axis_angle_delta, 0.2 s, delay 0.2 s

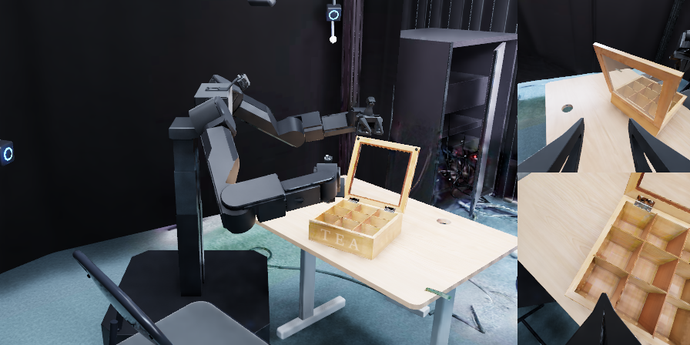R 483 -287 148, 14 63 -76, 99 -16 5, 0. L 708 97 264, 22 -96 -17, -97 -23 4, 45. Base. Camera 256 -1773 785, 0 94 -34, 100 0 0

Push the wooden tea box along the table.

right position: -0.4 1.5 -5.1; rotation: -0.22 0.35 0.91 8.0
left position: 0.0 0.0 0.0; rotation: 0.44 -0.89 0.12 0.1; gripper: 4.4
base: 0.0 0.0 0.0
